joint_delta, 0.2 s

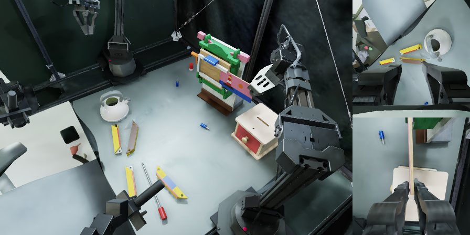R joints -47 -7 9 12 76 124, 236 -178 233, 1 29 -96, 99 13 4, 4. L joints -40 -38 10 -2 89 90, -151 293 366, -34 -35 -88, 58 66 -48, 30. Camera -311 -529 794, 35 55 -76, 84 -55 -1

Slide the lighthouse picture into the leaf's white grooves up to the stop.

R516509486497499517496 L500500500500500500501
